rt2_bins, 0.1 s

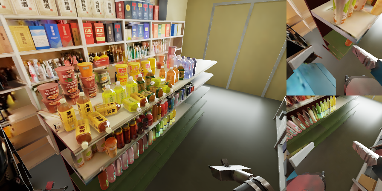R 537 -427 -86, 73 -2 -68, -1 -100 2, 78. L 505 436 -160, 73 2 -68, 1 -100 -2, 78. Base. Camera 68 0 604, 89 -4 -46, -4 -100 0

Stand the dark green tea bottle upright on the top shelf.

0 128 128 128 128 128 128 2 128 128 128 128 128 128 1 131 126 129
